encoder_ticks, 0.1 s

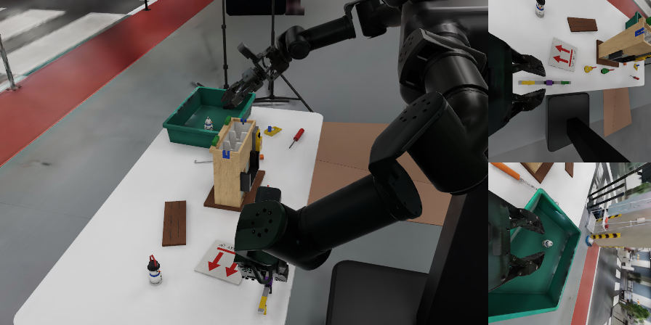R joints -50 -60 65 -76 -65 19 12, 614 -363 108, 69 33 -64, 42 -91 0, 50. L joints -23 93 -59 -94 26 -18 -51, 287 397 85, 1 -53 -85, -100 -2 0, 36. Camera 152 1109 837, 21 -82 -54, -97 -25 0
1474,1363,2787,1181,1305,2265,2187,50,1787,3104,1377,974,2345,1846,1468,36

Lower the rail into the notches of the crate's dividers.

1474,1363,2787,1181,1305,2265,2187,50,1791,3085,1374,973,2332,1856,1480,36
